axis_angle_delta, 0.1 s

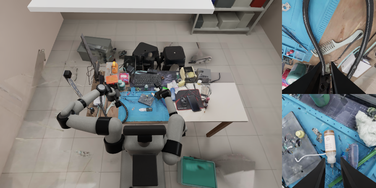R 499 -134 33, 32 41 -85, 55 -81 -18, 24. L 392 223 161, 8 4 -100, -47 88 0, 15. Camera -186 15 1228, 51 -1 -86, -1 -100 0

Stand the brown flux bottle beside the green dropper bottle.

right position: -0.1 0.4 -0.7; rotation: -0.68 -0.11 0.73 0.5; gripper: 2.4
left position: 0.0 0.0 0.0; rotation: -0.58 0.76 0.31 0.1; gripper: 1.7
